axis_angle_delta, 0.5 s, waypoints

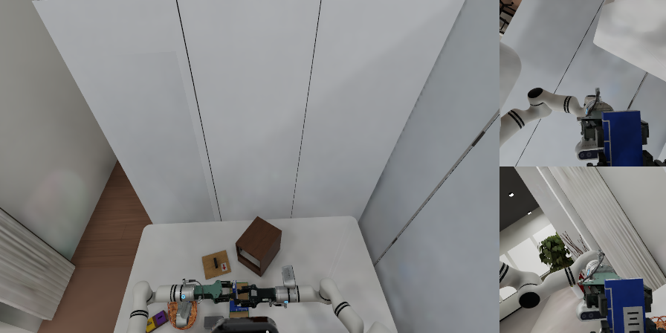R 255 24 259, 2 100 -4, 87 -4 -50, 42. L 269 48 281, -1 -100 0, 87 -1 -50, 42. Camera -48 -35 1271, 69 -1 -72, -4 -100 -3

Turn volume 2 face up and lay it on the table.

right position: 0.0 0.0 0.0; rotation: 0.67 -0.45 0.59 0.1; gripper: 2.9
left position: 0.0 -0.1 0.0; rotation: 0.03 0.82 -0.57 0.1; gripper: 5.8
